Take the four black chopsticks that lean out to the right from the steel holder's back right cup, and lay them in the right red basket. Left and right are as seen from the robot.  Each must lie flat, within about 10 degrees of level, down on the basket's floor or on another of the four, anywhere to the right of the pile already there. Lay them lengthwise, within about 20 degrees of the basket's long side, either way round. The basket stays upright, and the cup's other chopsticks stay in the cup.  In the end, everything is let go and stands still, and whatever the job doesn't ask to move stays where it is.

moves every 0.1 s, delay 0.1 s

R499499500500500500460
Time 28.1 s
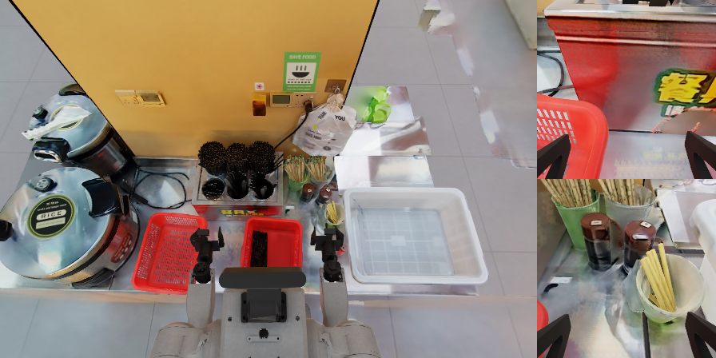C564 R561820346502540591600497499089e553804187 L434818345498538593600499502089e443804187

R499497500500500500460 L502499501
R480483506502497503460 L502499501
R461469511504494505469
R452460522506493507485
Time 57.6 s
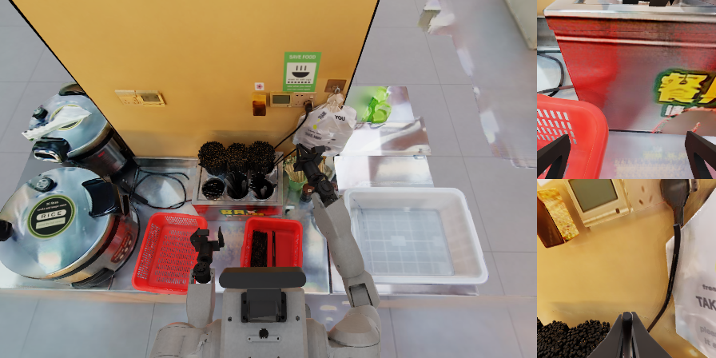C564 R528745406464504593589533532006e581803271 L434818345498538593600499502089e443804187

R503492499
hold
R501502500
hold
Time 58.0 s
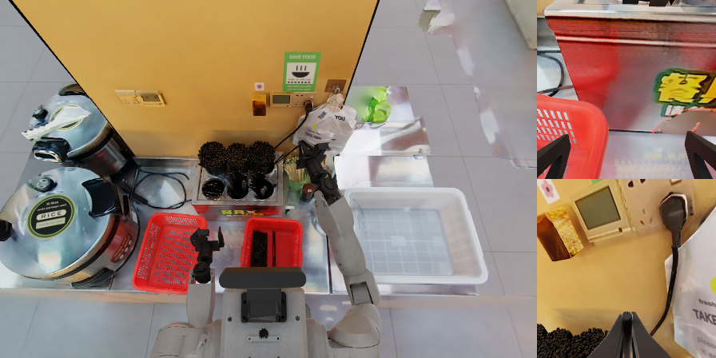C564 R530739406464503593589533533006e582802274 L434818345498538593600499502089e443804187

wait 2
R508501493
R515501486
R523502479
R527502476
R526505474
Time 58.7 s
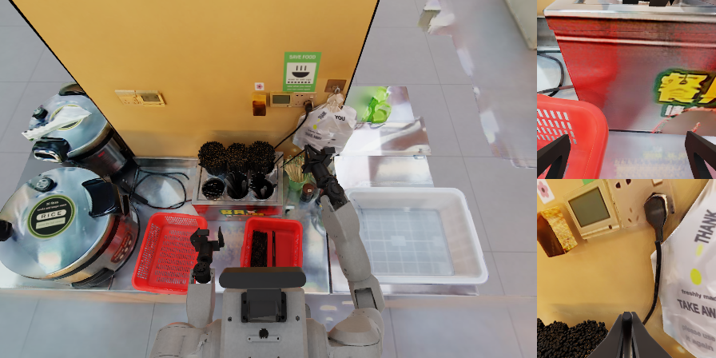C564 R536740401465504594589533532006e586802267 L434818345498538593600499502089e443804187

R525507473
R519513471497499500495
R514517470496499500495e521499464
R507523470495499499495e519498464
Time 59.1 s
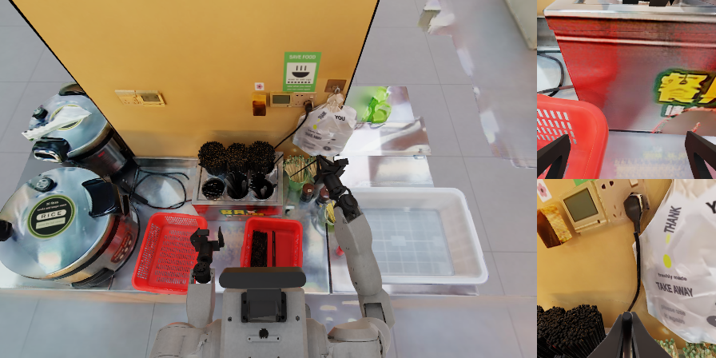C564 R546743390465506593589534531006e594803255 L434818345498538593600499502089e443804187

R504526471494499498495
R502527473493499499495
R499528473493499500495
R497529474493499499495
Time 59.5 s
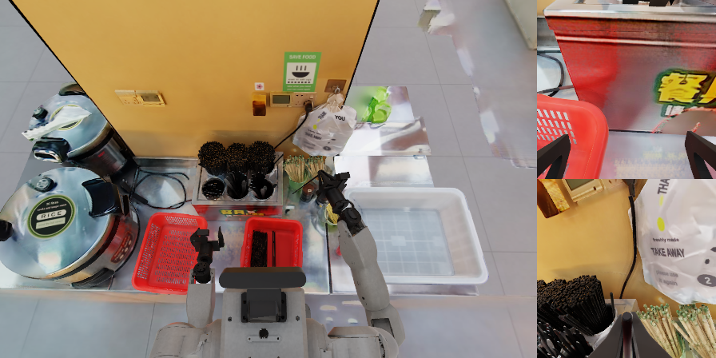C564 R547753379463514592589535530006e599803242 L434818345498538593600499502089e443804187

R497529474492499499495e514493471
R494528476491498499495e516491475
R494528477492498498495
R490529479492499499495
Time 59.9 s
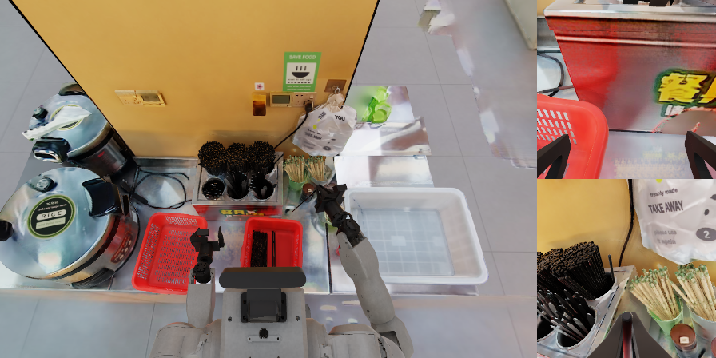C564 R546764369462525589589537527006e603801231 L434818345498538593600499502089e443804187

R486531479490498500495
R484531481489498500507e509494489
R485528483490498499500e514491494
R485527484491498498500
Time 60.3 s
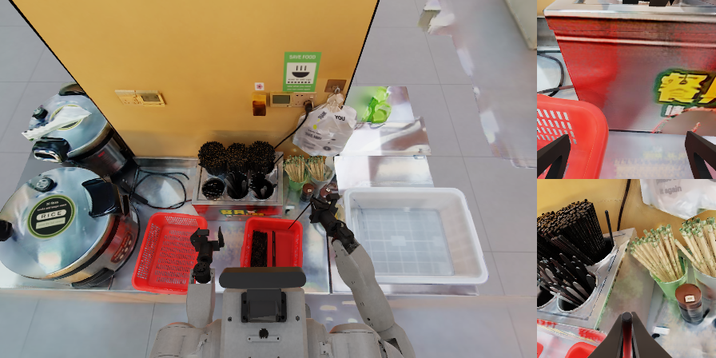C564 R540778361460538583588540524006e603800225 L434818345498538593600499502089e443804187

R488526486491499498500
R483529483490498500500e507495497
R483529483490498500500e512492499
R488528485491498498500
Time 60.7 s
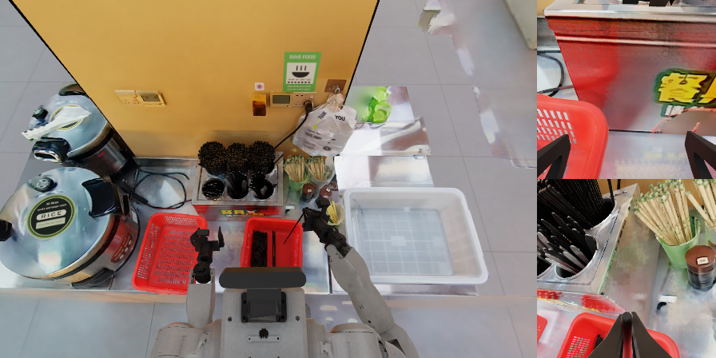C564 R535787355459549577588542521006e605799224 L434818345498538593600499502089e443804187

R489526487491499498500
R484529486490499499500e504498504
R482531487490499500500e507496507
R488529500493500498500
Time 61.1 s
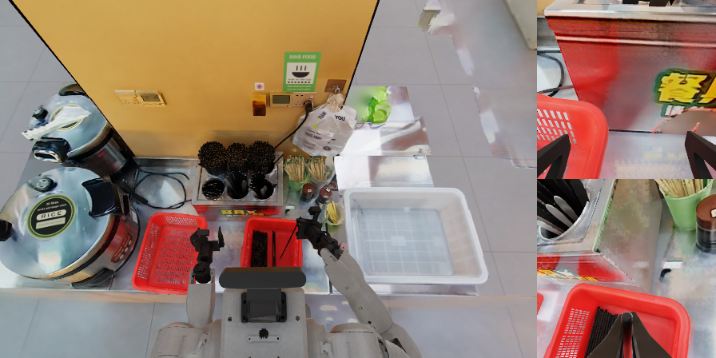C564 R529800348459560568589542517006e607798223 L434818345498538593600499502089e443804187

R494527514497503496500
R487528514498503496500
R482530509498503496500e487509516
R483533503497502493500e488507513
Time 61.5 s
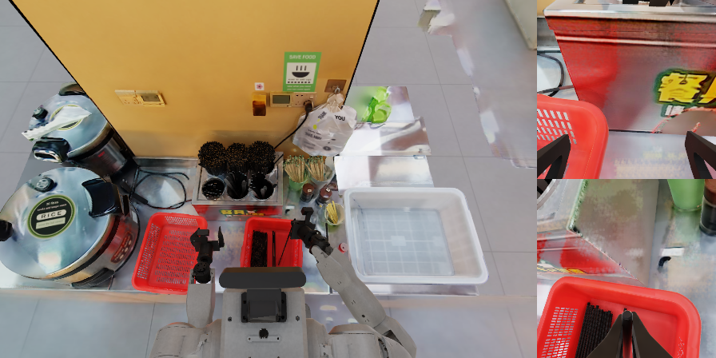C564 R524811350462567564591539512006e605800228 L434818345498538593600499502089e443804187

R485534500497502492500
R486530501499503492500
R480531499498502493500
R479532497497502493500
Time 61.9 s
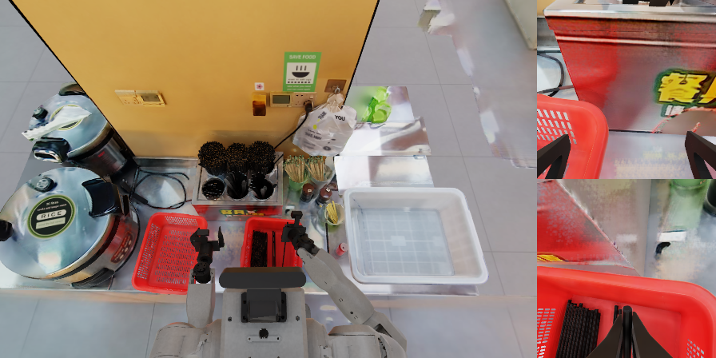C564 R517827349473573562596528508006e598803231 L434818345498538593600499502089e443804187

R481530500498502493500
R483529501499502494500e469513497
R486528500499502495500e469512494
R489520498498502498500
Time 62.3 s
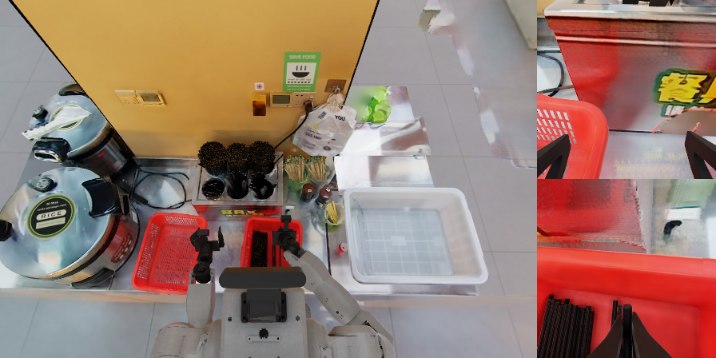C564 R511839349483577561598518505006e589807232 L434818345498538593600499502089e443804187

R491518496498500498500
R497517499499501497500
R499516500499501497500e483505492
R498513500e480506490
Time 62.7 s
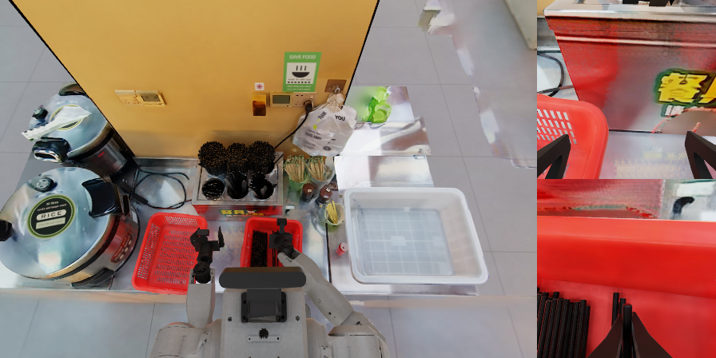C564 R509847347487579559599514504006e583809230 L434818345498538593600499502089e443804187

R493511498499501500500
R493510496
R497508499
R499506501500500499500e488503494
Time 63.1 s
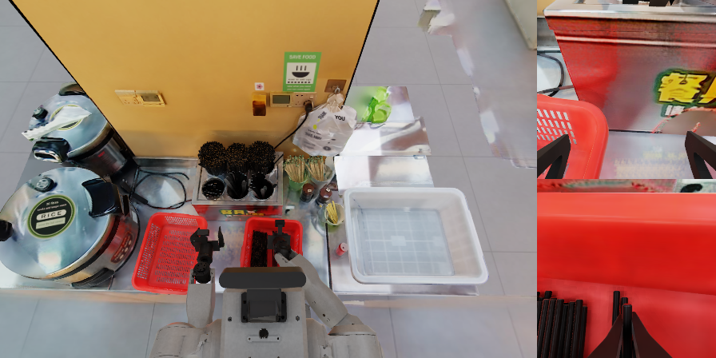C564 R507851347488580558599513503006e578811228 L434818345498538593600499502089e443804187

R498507500500500498500e485503493
R496508498
R494504498
hold
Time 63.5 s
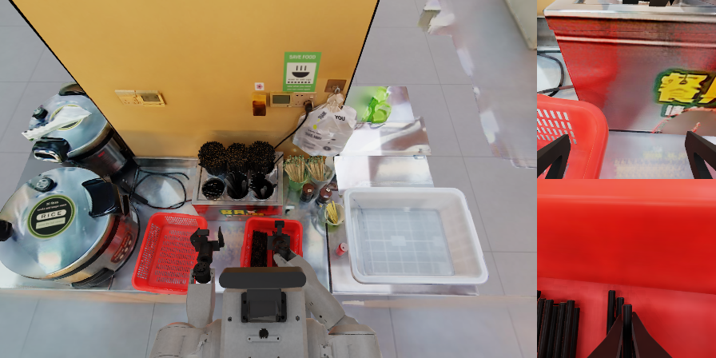C564 R507854347490581558599511503006e575812226 L434818345498538593600499502089e443804187

hold
hold
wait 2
R500498501500501500514
R500497500500501500510
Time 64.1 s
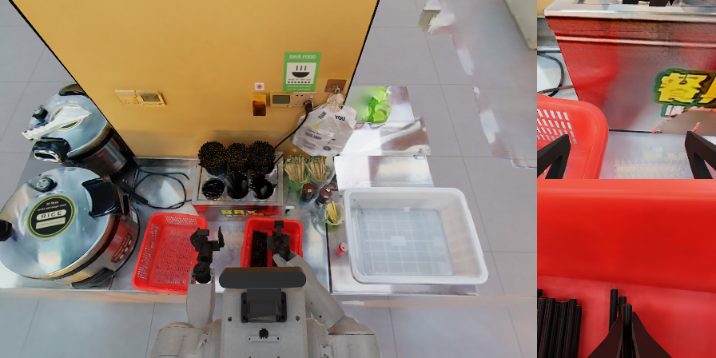C564 R507854346490581558599511503008e575812226 L434818345498538593600499502089e443804187

R501490501501499501505
R503485502502497500500
R507464505506494500509e510497496
R512448507508492500509e518495498
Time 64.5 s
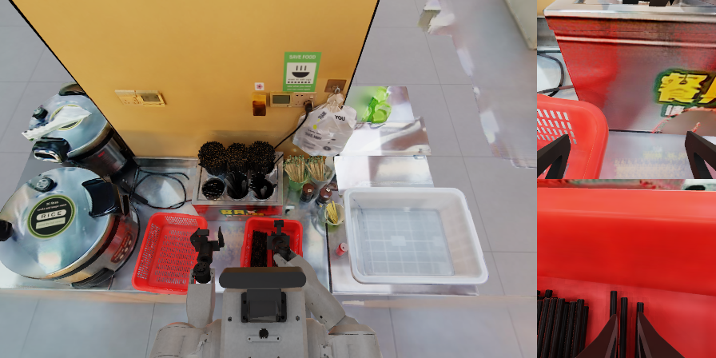C564 R506851347488580559599511504016e575811226 L434818345498538593600499502089e443804187

R515438510512494503506
R514441511513494504500
R518446515515498506500
R521449519517501509500
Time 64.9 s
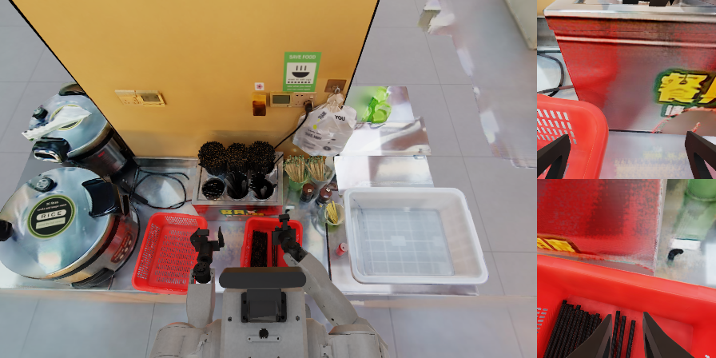C564 R511826351478568570597515517024e586808226 L434818345498538593600499502089e443804187

R519454520517503510500
R518459518516503510500
R514462527516502510500
R512463537517501510500
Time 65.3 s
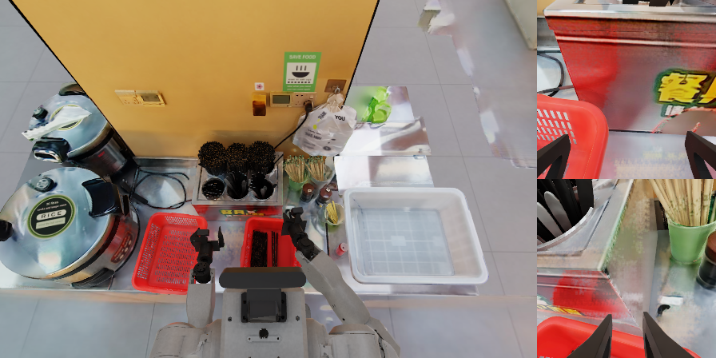C564 R518808360472545585595525518024e594805227 L434818345498538593600499502089e443804187

R509473541514501507500
R507481540510501504500
R502486536508499504500
R501486537508499504500e487505523
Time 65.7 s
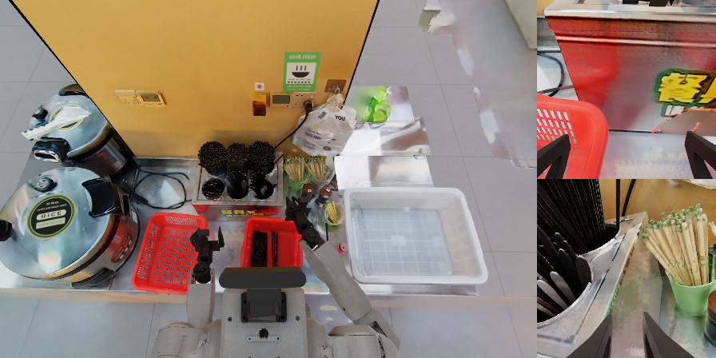C564 R521799373469528591593530522024e594805233 L434818345498538593600499502089e443804187

R502487538508500504500e484505524
R501486537508501504500
R498484536508500504500
R498483535508499504500
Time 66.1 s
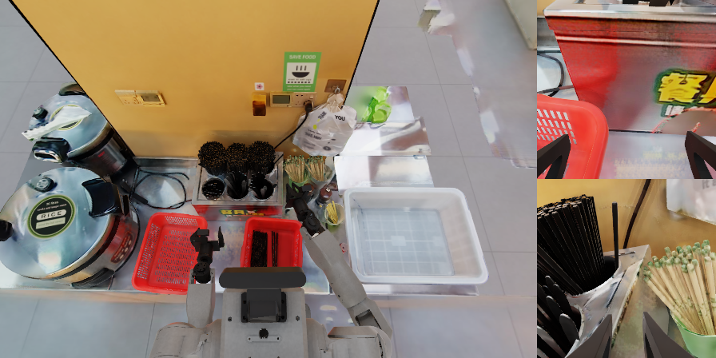C564 R521794387466516593591532527024e590807242 L434818345498538593600499502089e443804187

R496484532507499503500
R497488522505500502500
R493484522505500502500
R489480526506499503500
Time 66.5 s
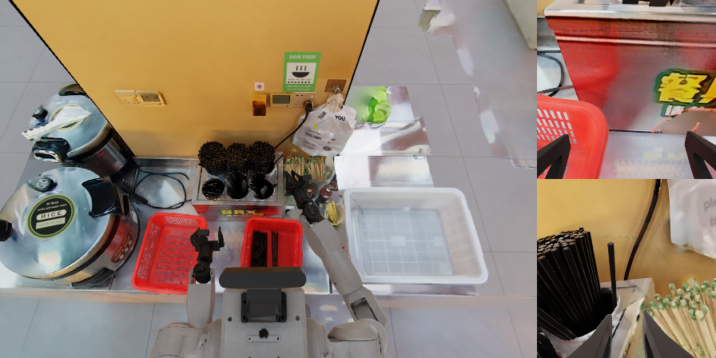C564 R521789400465506594589533531024e586807252 L434818345498538593600499502089e443804187

R489481523504499502500
R494482516e486500516
R497490506e491501506
R499499501
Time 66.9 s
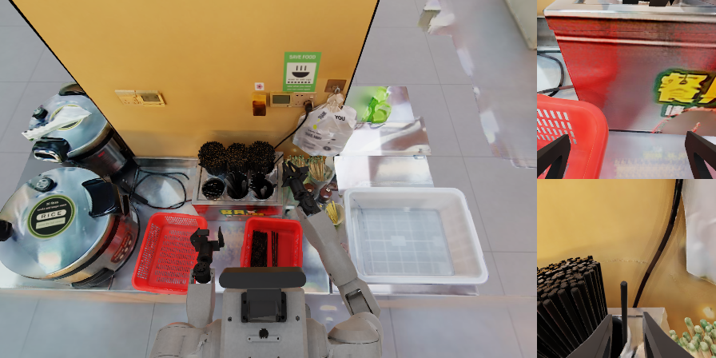C564 R517782407464500593588533534024e582806260 L434818345498538593600499502089e443804187

R499502500
R499502500
hold
hold
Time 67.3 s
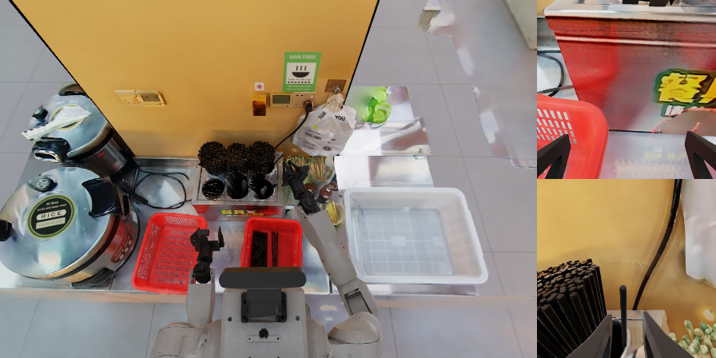C564 R518781408465500594588534533024e580807261 L434818345498538593600499502089e443804187

hold
R493502510
R486503522
R484501526
R488495523
R494495516
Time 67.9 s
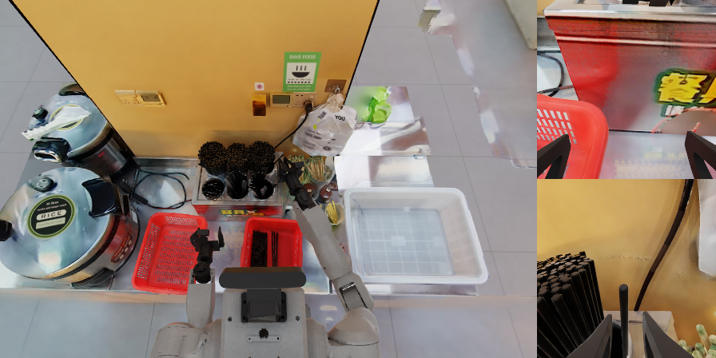C564 R513785415464502593588534533024e576806266 L434818345498538593600499502089e443804187

R496497510
R499498505501501501477
R500499502501501500477
R499499500500500500490
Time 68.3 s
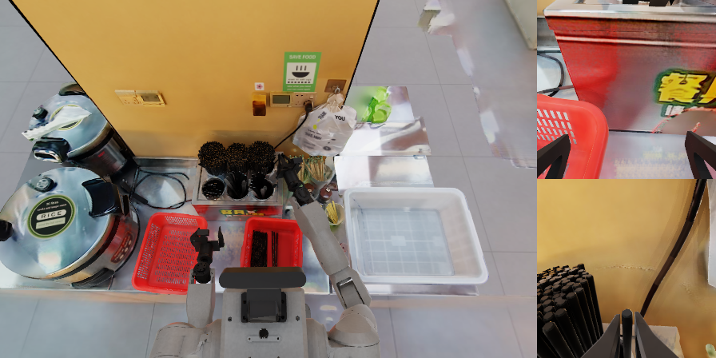C564 R512784418464501593588534533011e574806270 L434818345498538593600499502089e443804187

R499499500500500500495
R500499500500500500495
R500499500500500501495
R505489498
R510477496
R517458495
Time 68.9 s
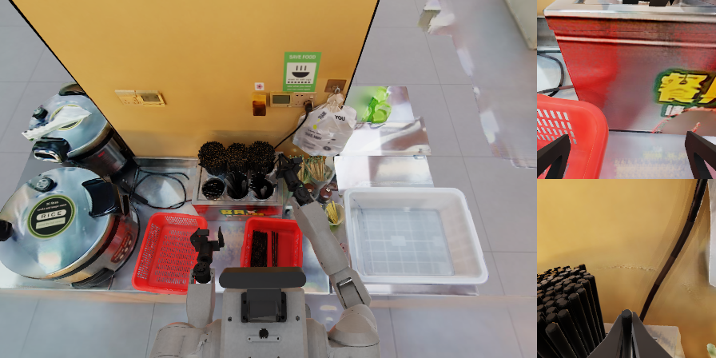C564 R512782418464501593588535533006e574805270 L434818345498538593600499502089e443804187

R526446498
R528439499
R526437499e505493513
R522441497e502494514
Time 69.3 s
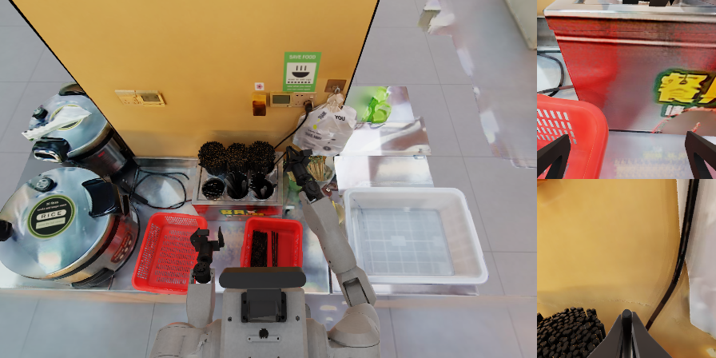C564 R521763416464501593588535533006e579803272 L434818345498538593600499502089e443804187

R521443497
R516453497
R514460498
R511478500
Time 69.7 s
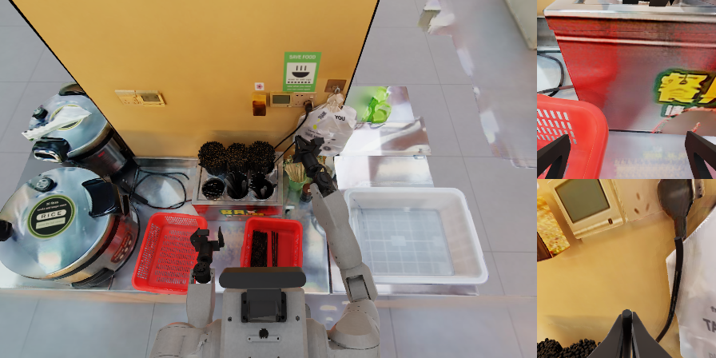C564 R528743415464501593587535534006e580801278 L434818345498538593600499502089e443804187

R505492500
hold
R500502500
hold
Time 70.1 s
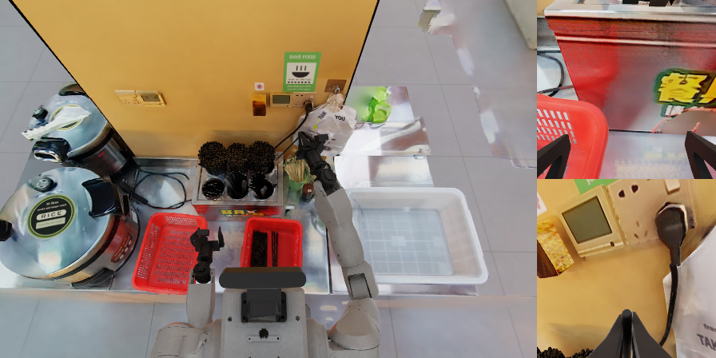C564 R530738415464500593588534534006e581799279 L434818345498538593600499502089e443804187

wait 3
R510501489
R519501478
R526503471
R526504471
R522505470
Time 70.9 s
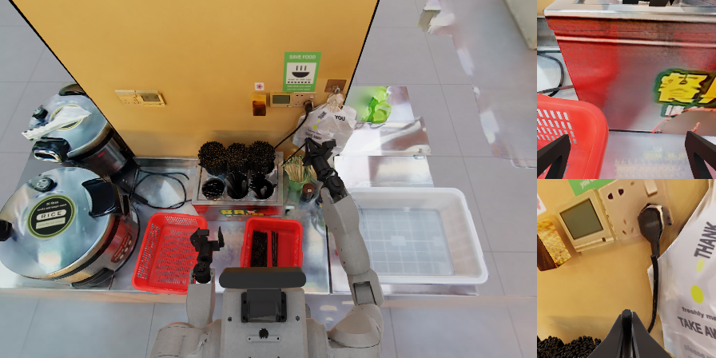C564 R537739408465500594588535533006e586801272 L434818345498538593600499502089e443804187

R520505469
R517510469498499499495
R514516469497499499495
R508522470495499499495
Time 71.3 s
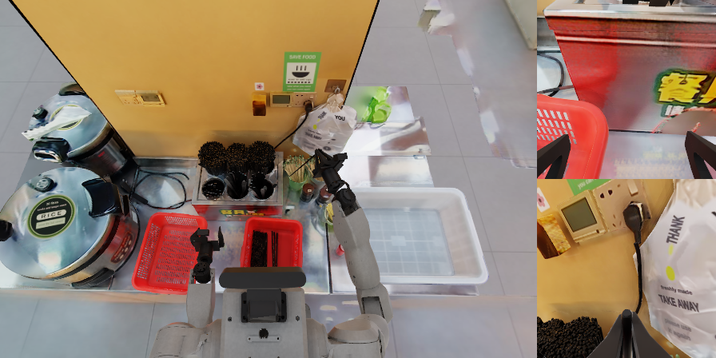C564 R545741396465502594588535532006e592803260 L434818345498538593600499502089e443804187

R503526471494499499495
R499528472493499499495
R499529473493499499495
R498529475493499499495
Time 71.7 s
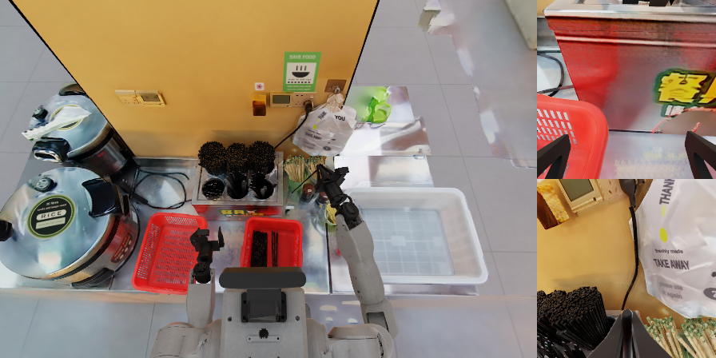C564 R546751385463510592588537531006e595804247 L434818345498538593600499502089e443804187

R498529475493499499495
R496529476492498499495e511496473
R495530477492498498495e514494475
R493530479491499497495
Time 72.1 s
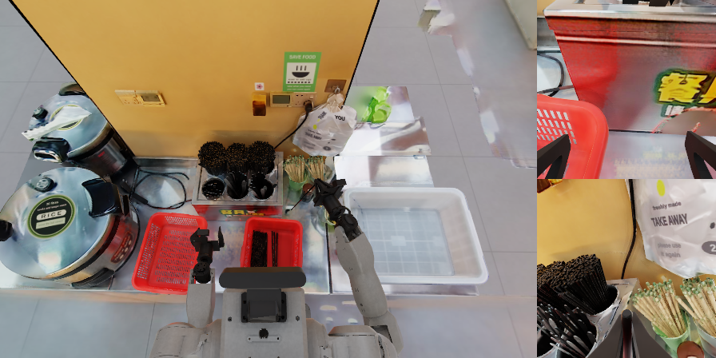C564 R545763375462520590588539529006e597804236 L434818345498538593600499502089e443804187

R490531479491499498495
R486530481490498500507e507496485
R486531482490498500500e511494489
R487530484490498498500
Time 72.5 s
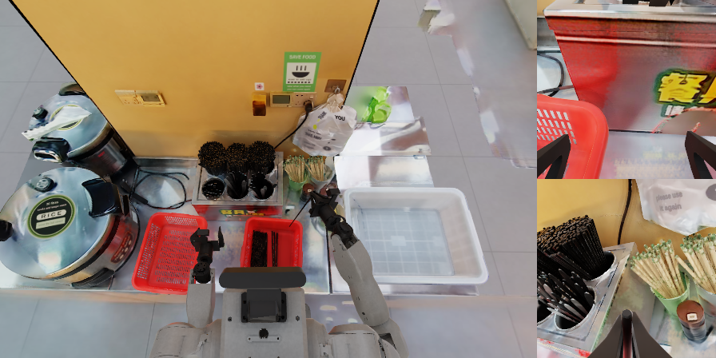C564 R541776367460533586588541525006e599803229 L434818345498538593600499502089e443804187

R489528485491498498500
R485529484490498499500e509495495
R484531483490498499500e512493497
R488529485490498498500
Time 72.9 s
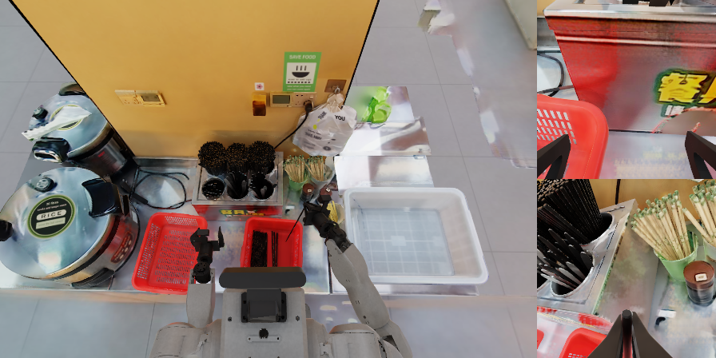C564 R535788360459546578588542522006e601802226 L434818345498538593600499502089e443804187

R491527487491499498500
R487529485490499499500e509495501
R483532483489498500500e514492503
R490531489492499497500
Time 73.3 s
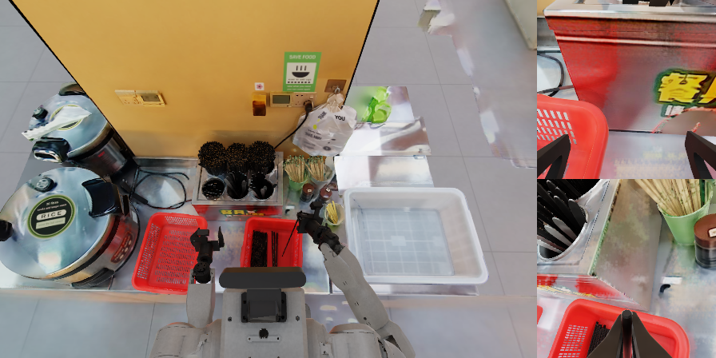C564 R528801353457558569588544517006e603801225 L434818345498538593600499502089e443804187

R496529497494502495500
R489531498495502495500
R483532498496502495500e495504510
R483530500497502494500e495504512
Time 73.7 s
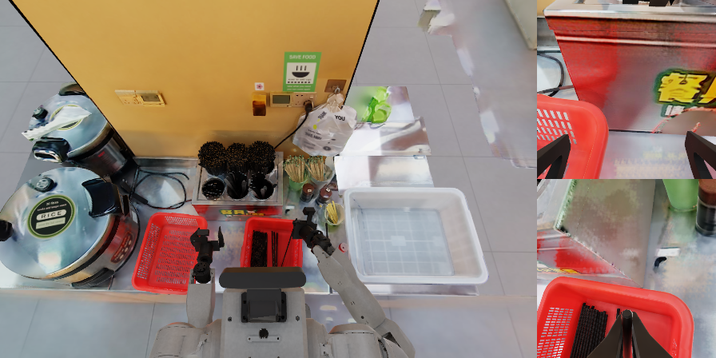C564 R525814350463567564591539512006e603801226 L434818345498538593600499502089e443804187

R487530501498502492500
R488530502499503491500
R482532498498502492500
R479532497497501494500
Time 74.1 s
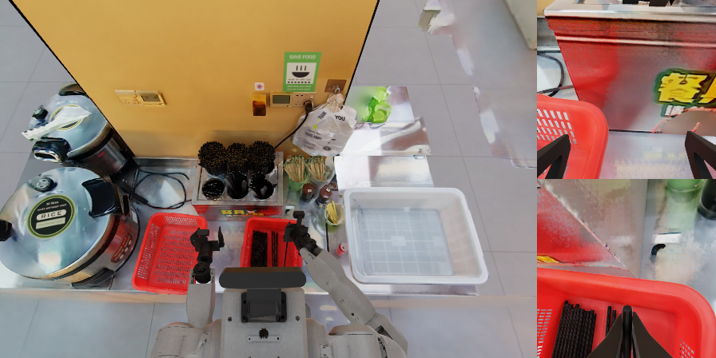C564 R520825350472572564595529509006e600803230 L434818345498538593600499502089e443804187

R482530500498502493500
R484530501498502493500
R485528500498502495500e472511498
R491518501499502497500e477509494
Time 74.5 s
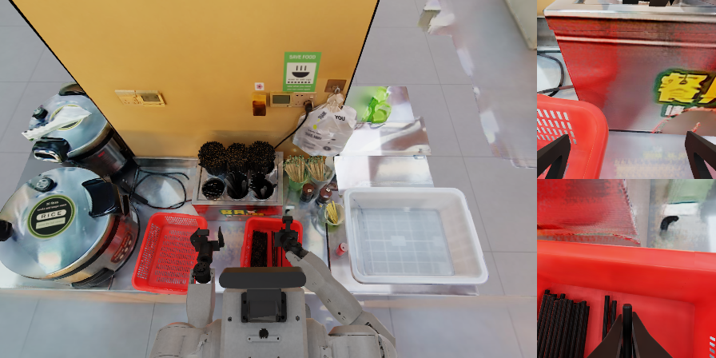C564 R512840348481578560598518506006e591807231 L434818345498538593600499502089e443804187

R494516499499501498500
R496517498499501498500
R499517499499501497500e487504495
R497514500e485505493
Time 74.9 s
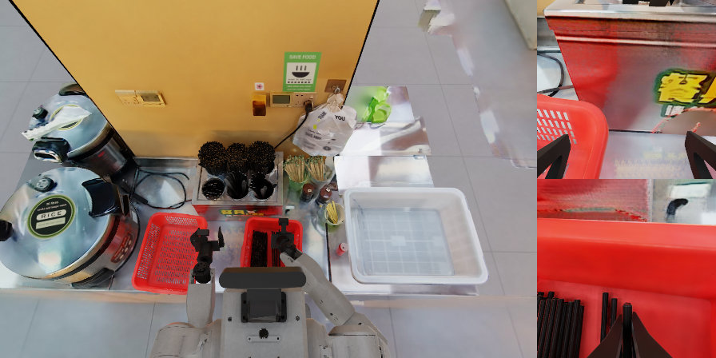C564 R510847347486579559599514505006e585809229 L434818345498538593600499502089e443804187

R494510498499500499500
R496509498
R498507500
R499507501500501499500e488503495
